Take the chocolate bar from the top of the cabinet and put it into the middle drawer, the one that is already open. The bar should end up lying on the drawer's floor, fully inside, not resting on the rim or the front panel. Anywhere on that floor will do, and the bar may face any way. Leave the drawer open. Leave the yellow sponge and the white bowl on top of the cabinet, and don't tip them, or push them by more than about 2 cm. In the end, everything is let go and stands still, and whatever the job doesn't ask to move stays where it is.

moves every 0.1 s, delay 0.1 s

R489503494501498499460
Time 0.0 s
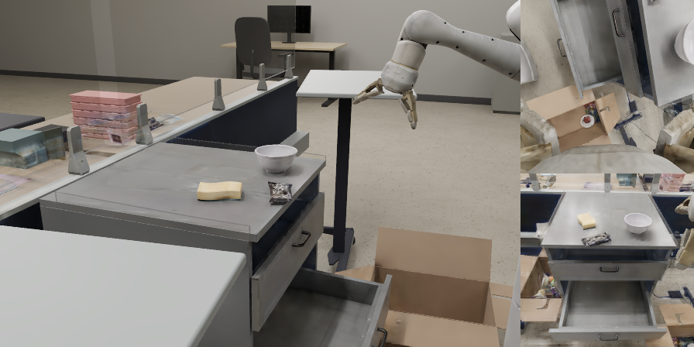C518 R584588616465594495578526443174e690551583

R478505489501497499460
R470508484501495498460
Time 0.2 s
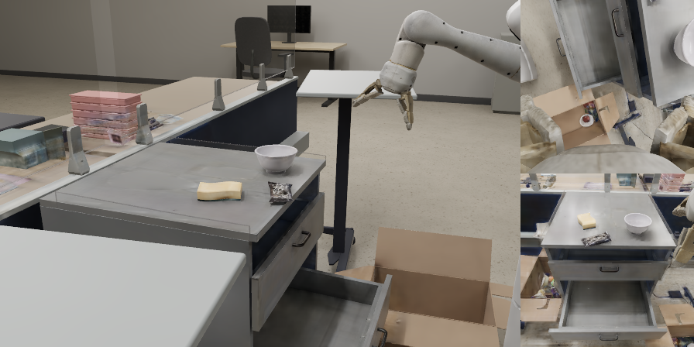C518 R580589614466594495579526445141e687551584

R468509484502494498461
R467509482502493498474
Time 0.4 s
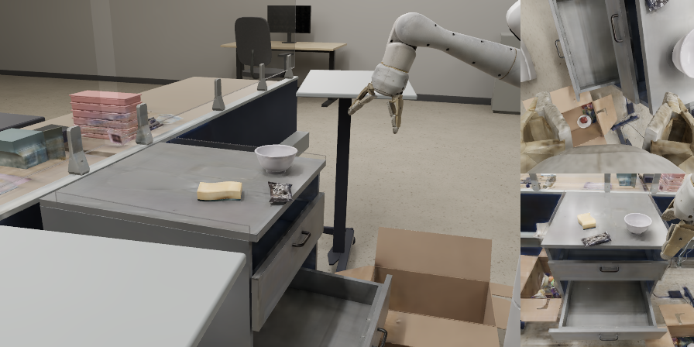C518 R575590612467594495581526447120e684551586

R469509483502493497490
R469509483502493497500
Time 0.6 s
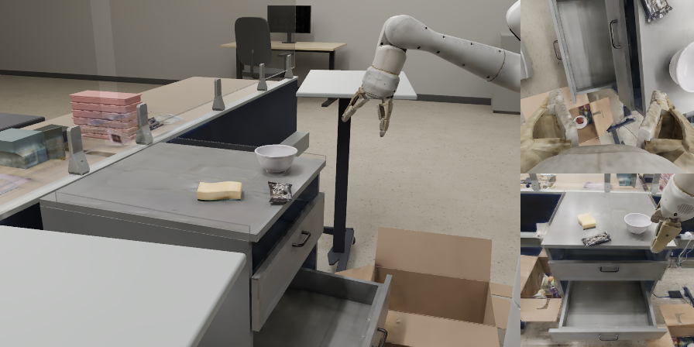C518 R568592608469595496584525452103e676552588

R468510482502492497500
R468510482502492496500
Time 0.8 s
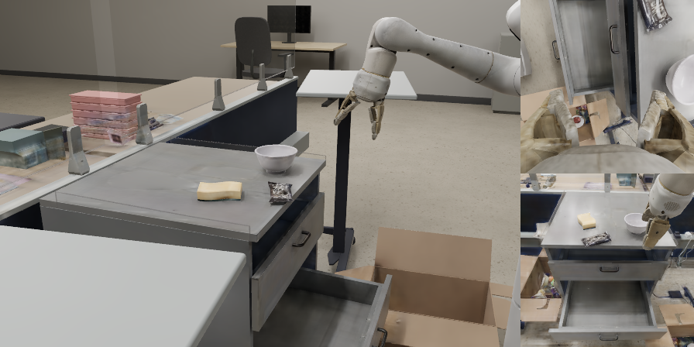C518 R563593606471596496586525456103e672553589

R468511483502491496500
R468512483502491497500
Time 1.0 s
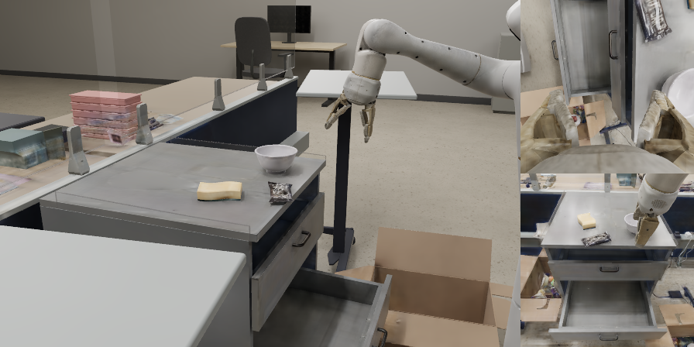C518 R555595601474597496590523463103e663554591

R469512484503492497500e464502497
R469511484503492496500e463502494
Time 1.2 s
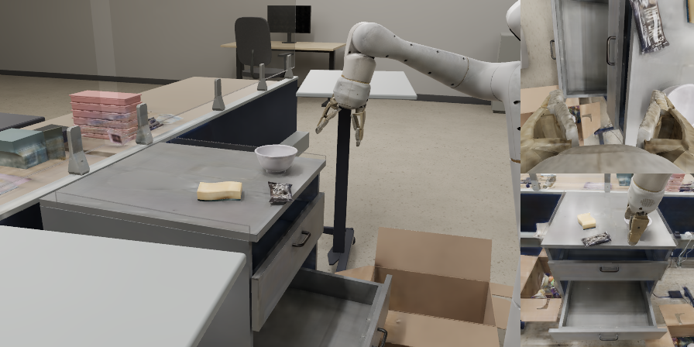C518 R551597600476597496592522467103e657555591

R468510480503491496500
R468512481503491497500
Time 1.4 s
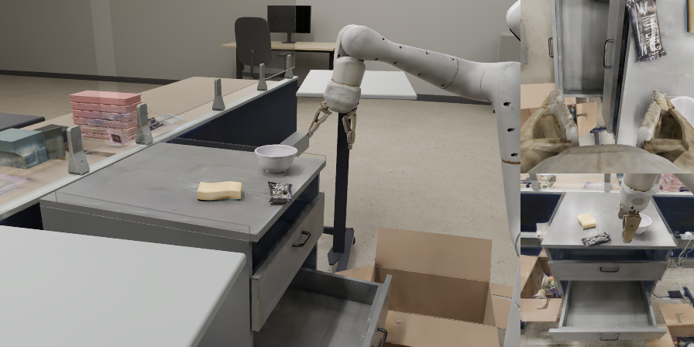C518 R545599597478598497594520473103e650555590

R469514483502492497500
R470514484502492496500
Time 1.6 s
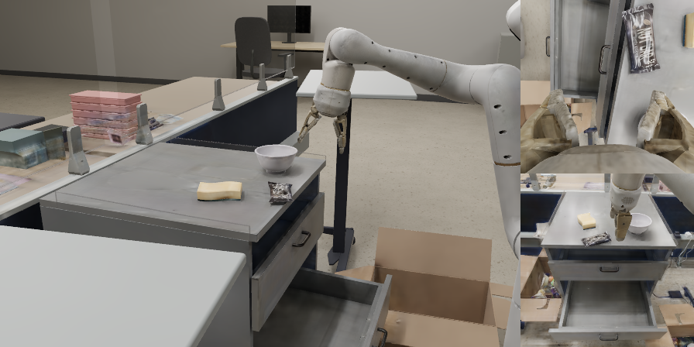C518 R537601593481598498596518480103e641557589

R469514484503492496500
R469515484502493497500e464504484
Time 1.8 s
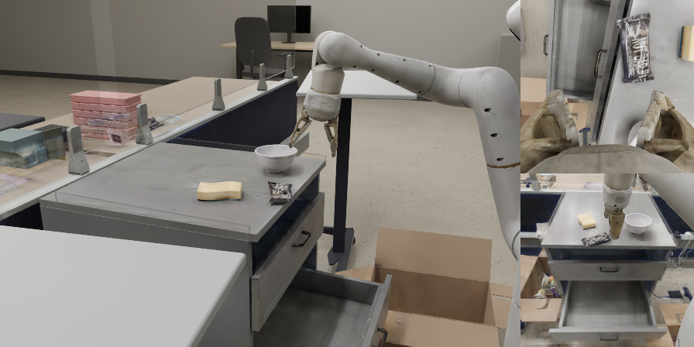C518 R533603591483599499597517485103e636559588

R470516484502494497500e467503482
R482509488502497498500
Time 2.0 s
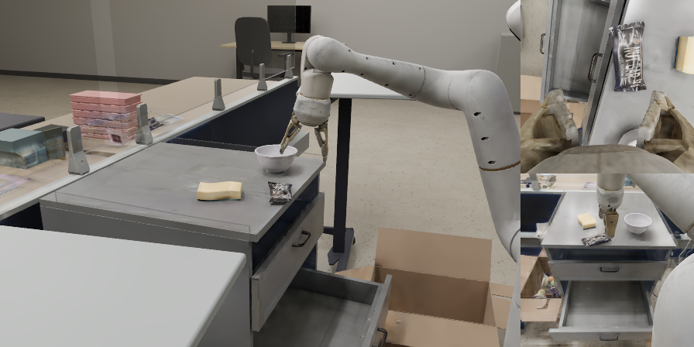C518 R525606588485599500598515490103e628560585

R484510488501497499500
R483509492501497499500
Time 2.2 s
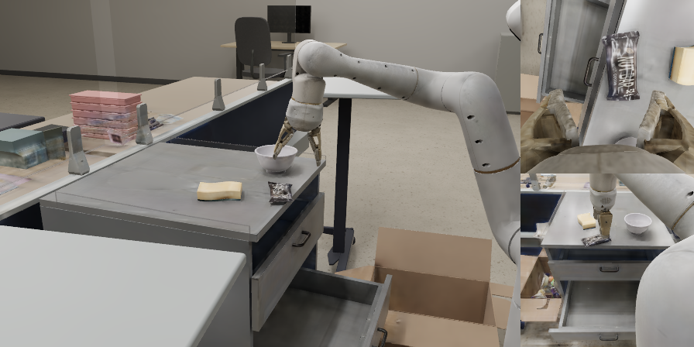C518 R523608585486599500599514492103e623561583

R482512491501497498500
R490508495e489499488
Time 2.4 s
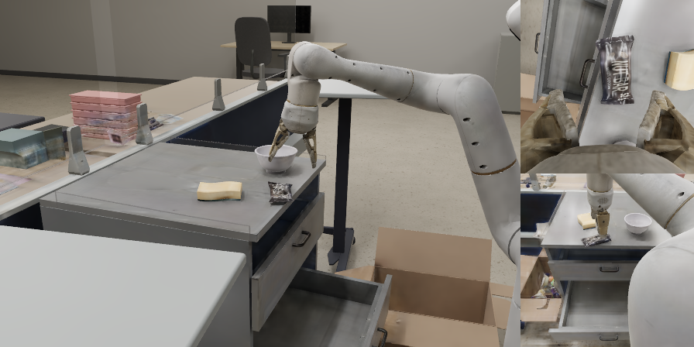C518 R520609584486599500599514494103e621561582

R493508496e494496488
R492506494
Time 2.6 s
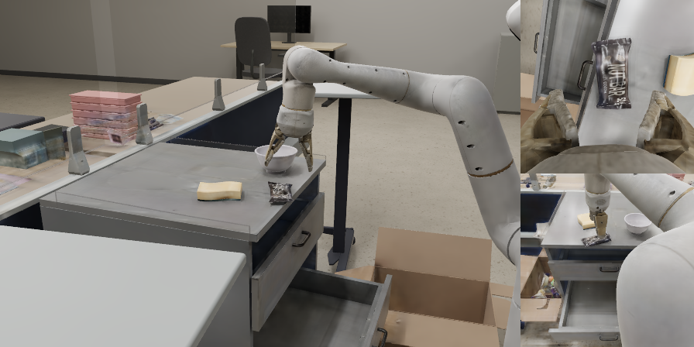C518 R518611583488599501599512495103e619562580

R493506494500498500500
R494506497
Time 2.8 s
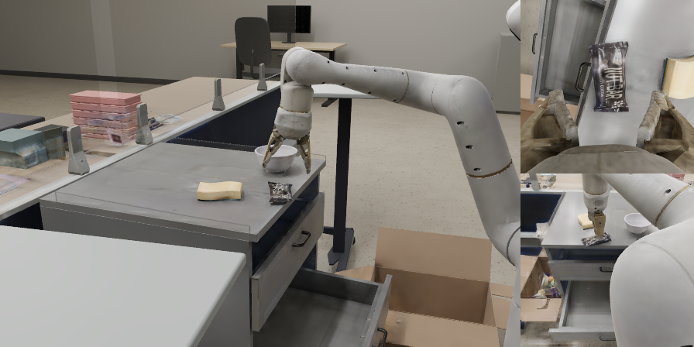C518 R516613582487599501599513496103e617561579

R495505498
R495505498e496497490
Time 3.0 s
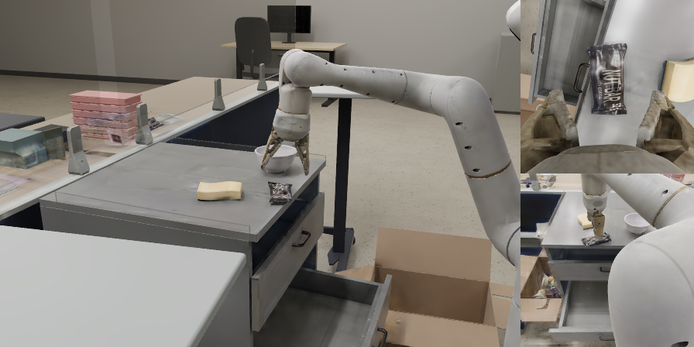C518 R515614582488599501599513496103e617561578

R495505498e496496488
R496503495
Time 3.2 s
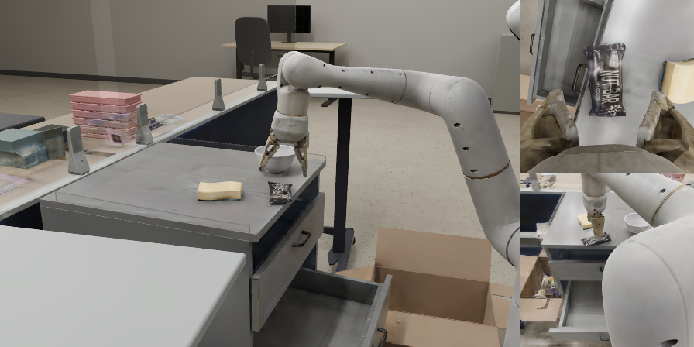C518 R514615582488599501599512496103e616561576

R496502496
R498501499
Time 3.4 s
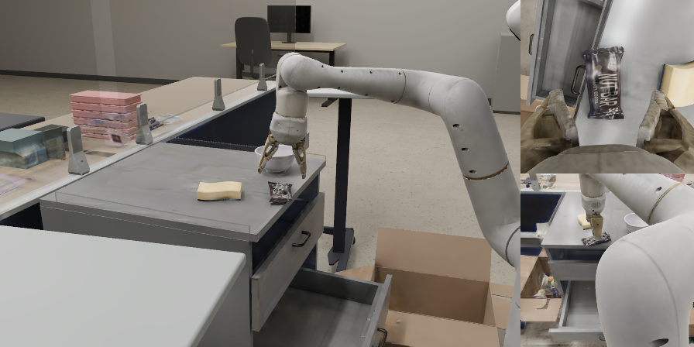C518 R514615581488599501599512496103e615561575

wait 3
R499511499500500497500
R500520499500500494500
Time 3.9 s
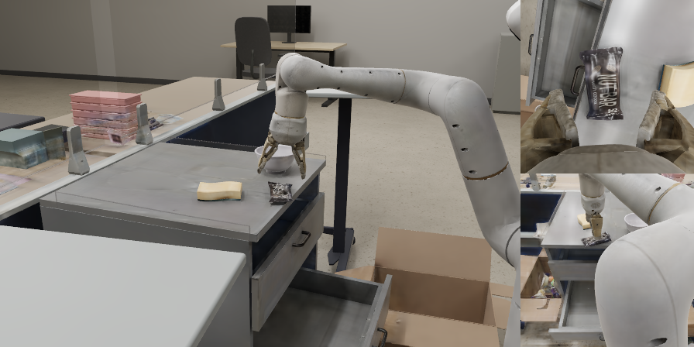C518 R513616581488599500599512496103e614561575

R500521500500500494500
R500516501500500496500
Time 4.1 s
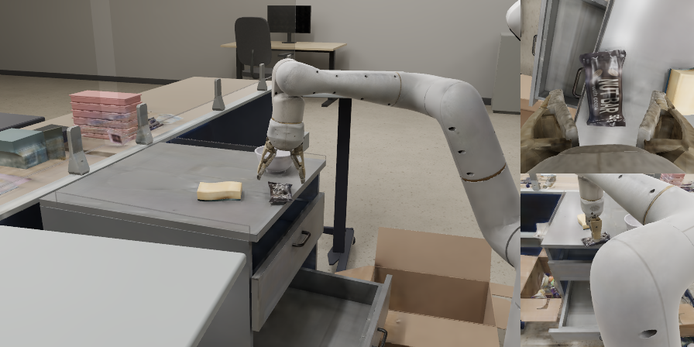C518 R513621580493600500600507496103e612563574

R501513502500500497500e494500492
R502511502500500497500e495499490
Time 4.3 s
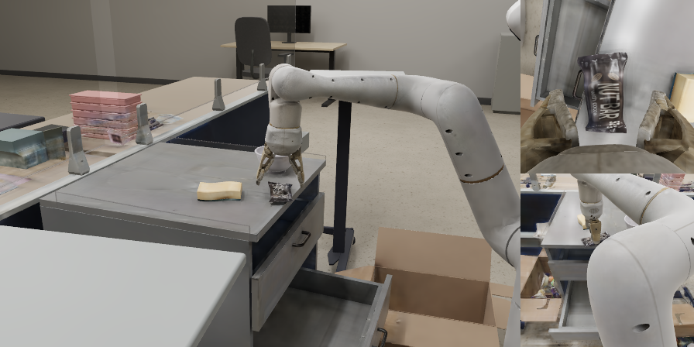C518 R513624581495600500600505496103e610563573

R500509499
R500508499500500498500
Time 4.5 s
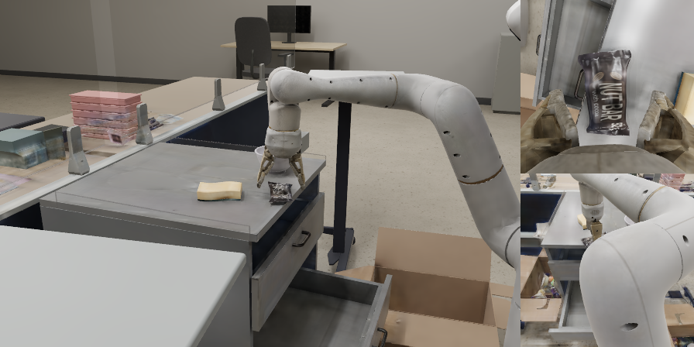C518 R513625580496600500600504496103e609563572

R501507500
R501507501500500498500
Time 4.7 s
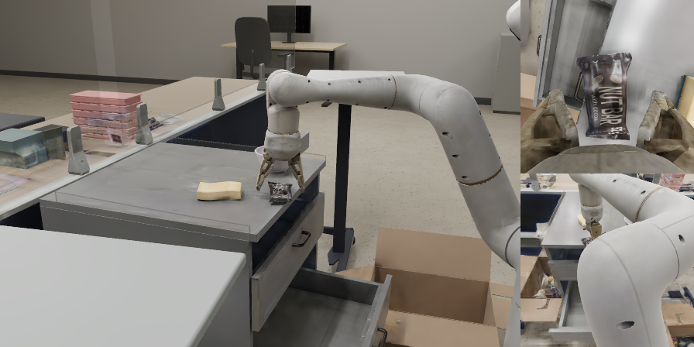C518 R513627580497600500600503496103e609564571

R501507501e495500492
R501506501500500498500e496499490
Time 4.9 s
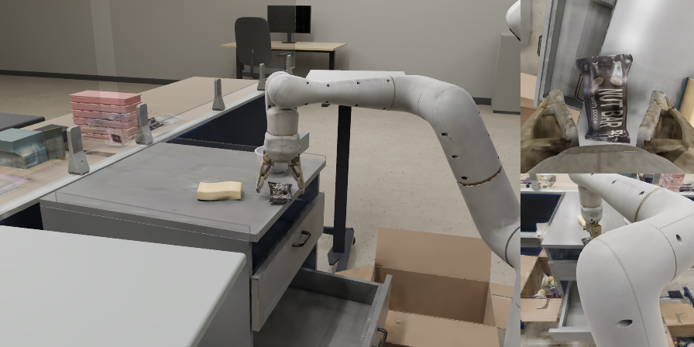C518 R513628581499600500600501496103e608564570

R500502499
hold
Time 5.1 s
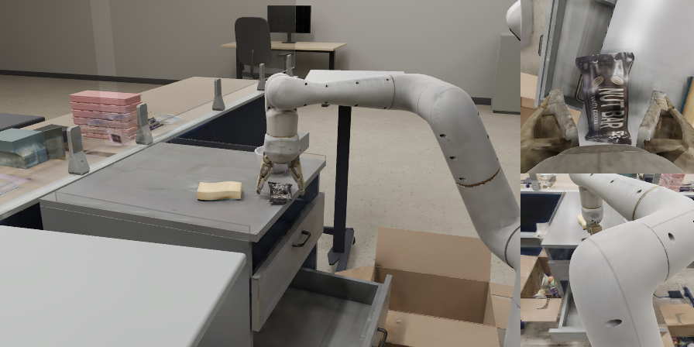C518 R513629580500600500600500496103e607563569

hold
hold
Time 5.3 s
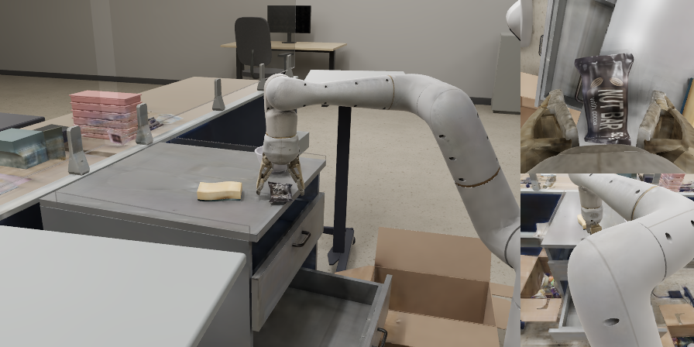C518 R513629580500600500600500496103e607564569

hold
R501500500500500500460
R500500500500500500460
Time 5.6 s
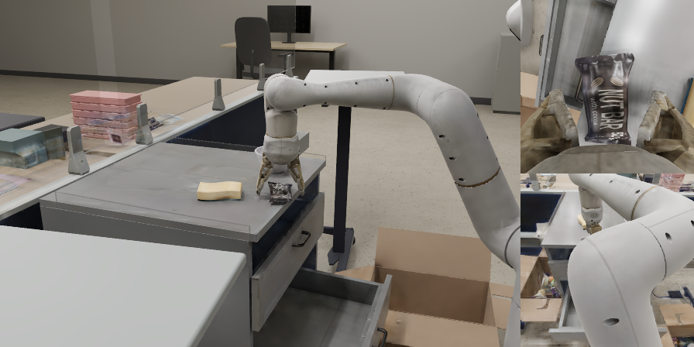C518 R513629581500600500600500496088e607564569

R500500500500500500460
R500500500500500500460
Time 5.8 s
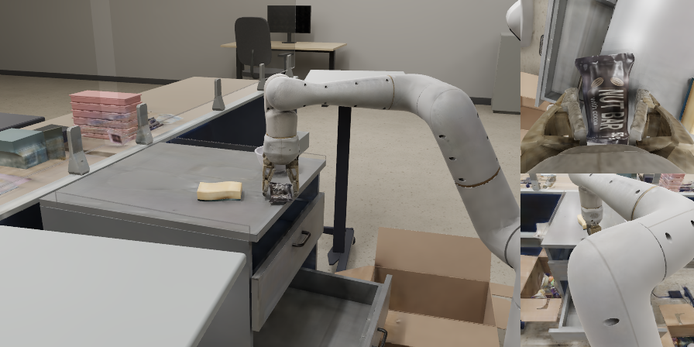C518 R513629581500600500600500496062e607564569

R500500500500500500460
R500500500500500500460
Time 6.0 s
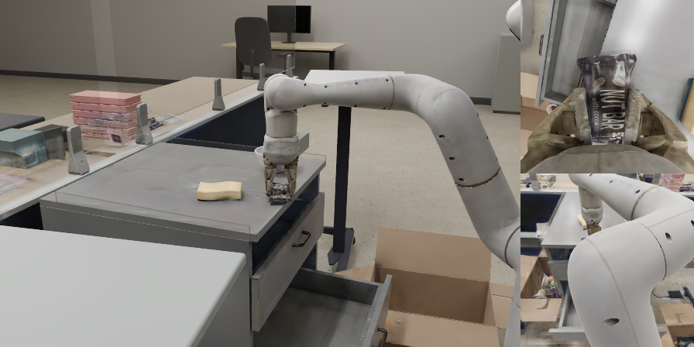C518 R513629581500600500600500496048e607564569

R500500500500500500460
R500500500500500500460
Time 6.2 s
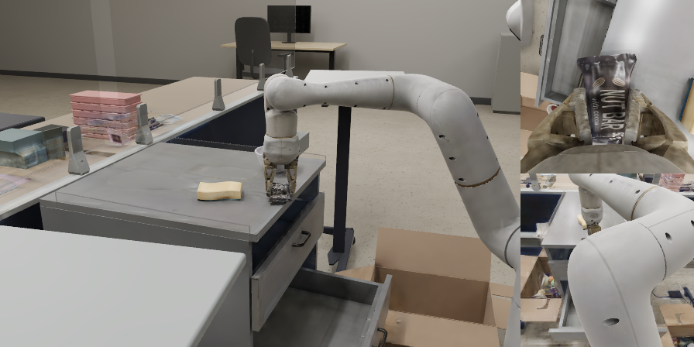C518 R513629581500600500600500496048e607564569

R502491499
R504481499
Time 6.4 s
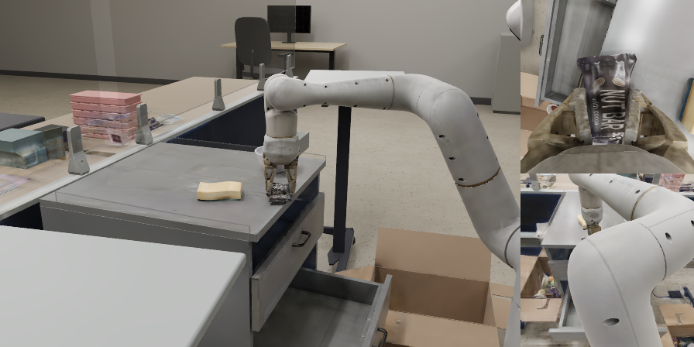C518 R514628580500600500600500496048e607564569

R508476496
R513477494
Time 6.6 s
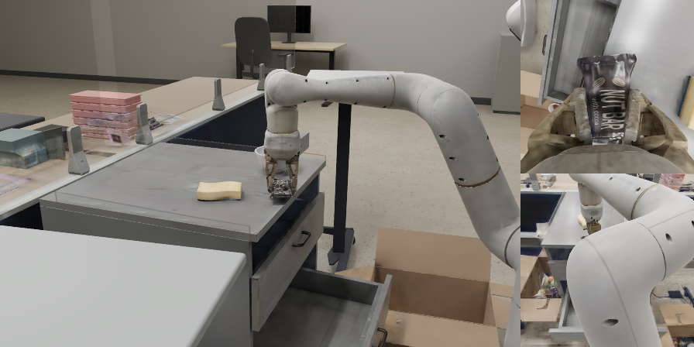C518 R515623580500600500600500496048e608562569

R509485496
R503494498e505495495
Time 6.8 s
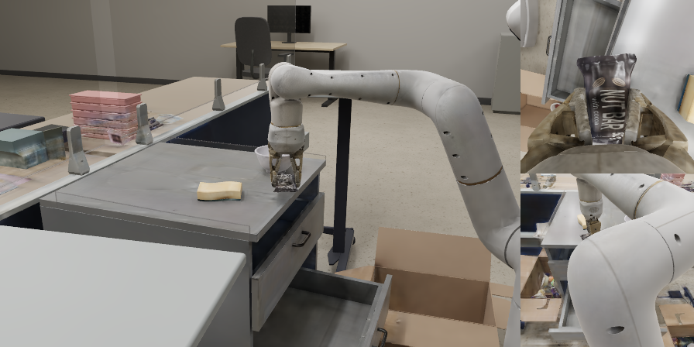C518 R517621579500600500600500496048e610561568

Re501497494
hold
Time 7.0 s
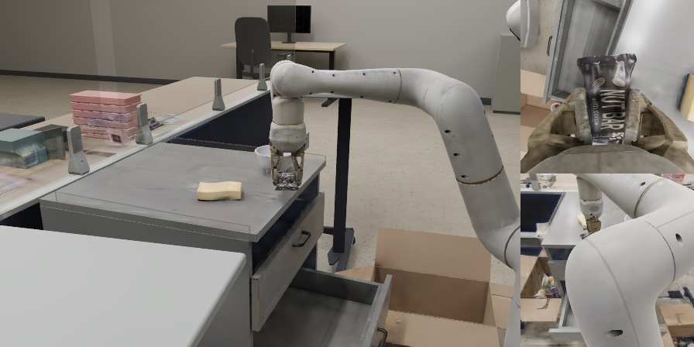C518 R518620579500600500600500496048e611561568

hold
hold
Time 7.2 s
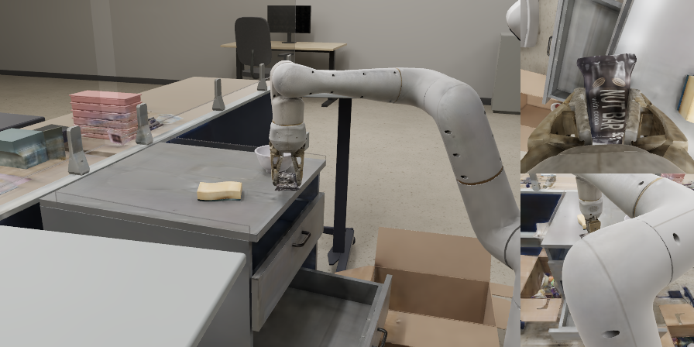C518 R517620578500600500600500496048e611560567

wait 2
R512499497
R525498492
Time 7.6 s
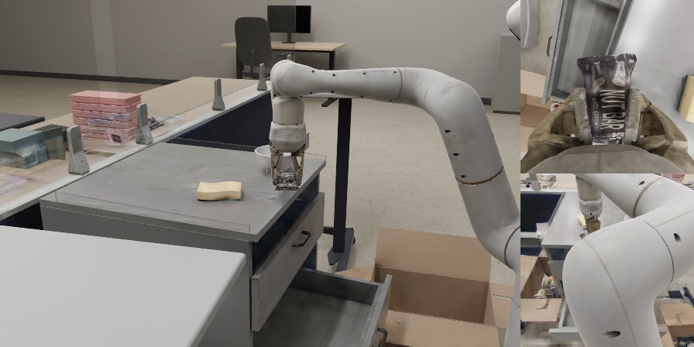C518 R519621579500600500600500496048e613559568

R531496487
R532497487
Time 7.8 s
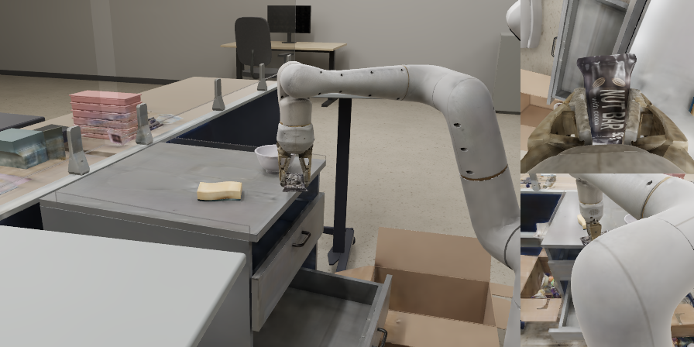C518 R524620577500600500600500496048e618557570

R533500489
R533502490
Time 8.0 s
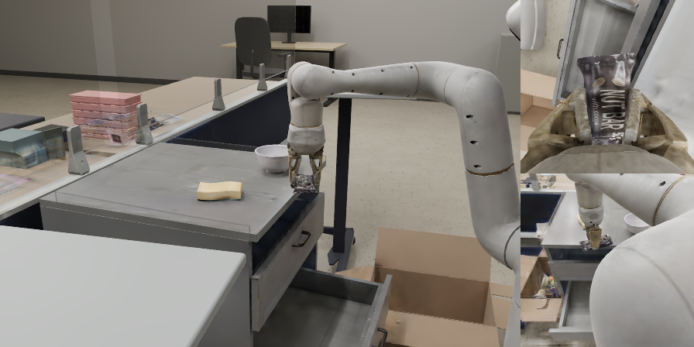C518 R531621575500600500600500496048e625554572

R532508493
R530513496
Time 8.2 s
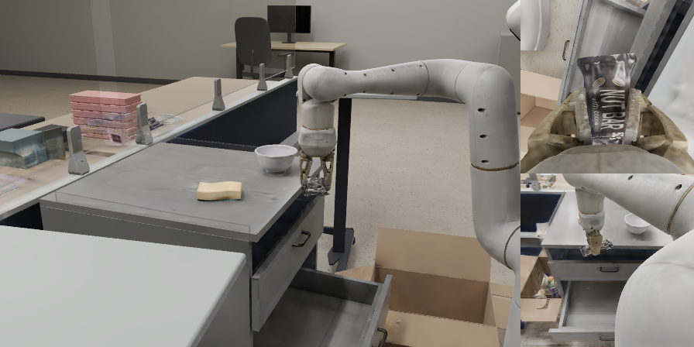C518 R539623572500600500600500496048e633552576

R526519502
R523523505
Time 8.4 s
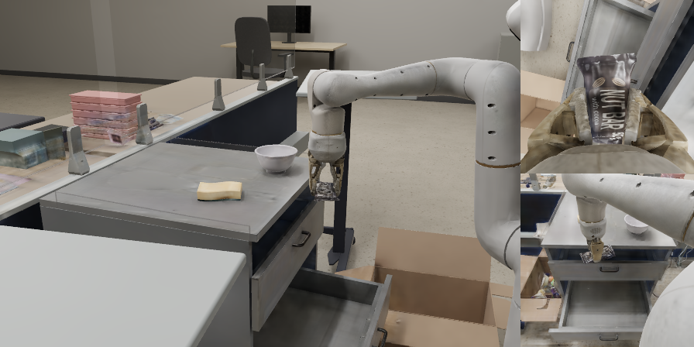C518 R543626572500600500600500496048e637552578

R518527508
R515528509
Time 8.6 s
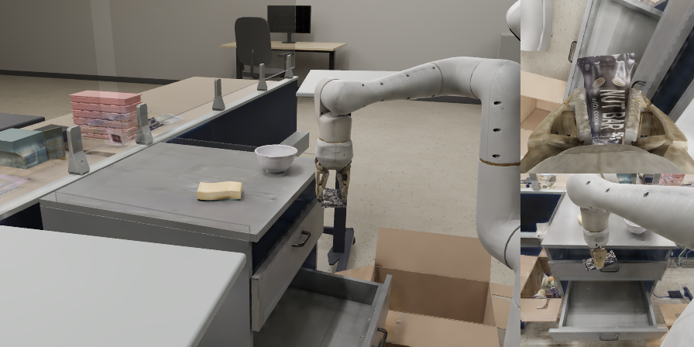C518 R548633574499600500600500496048e641551580

R512530510
R510531511
